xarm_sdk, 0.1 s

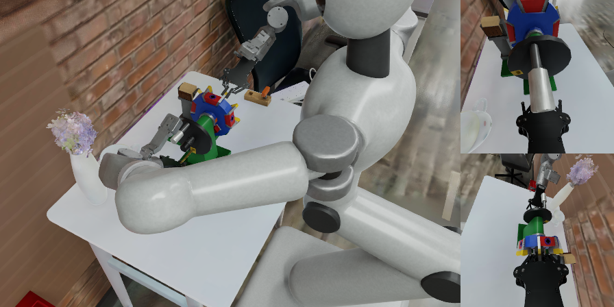R 386 -117 222, 28 71 -65, 92 1 40, 7. L 423 92 92, -6 -75 -66, -100 7 0, 6. Camera -76 710 983, 32 -60 -73, -88 -47 0
right.set_servo_cartesian([385.8, -117.2, 221.7, 148.6, -40.4, 112.0])
right.set_gripper_position(81)
left.set_servo_cartesian([422.7, 92.1, 91.9, 179.9, -49.0, -94.2])
left.set_gripper_position(67)

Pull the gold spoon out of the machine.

right.set_servo_cartesian([385.8, -117.0, 221.7, 148.6, -40.4, 112.1])
right.set_gripper_position(0)
left.set_servo_cartesian([423.0, 100.1, 92.1, 179.7, -48.9, -94.1])
left.set_gripper_position(0)
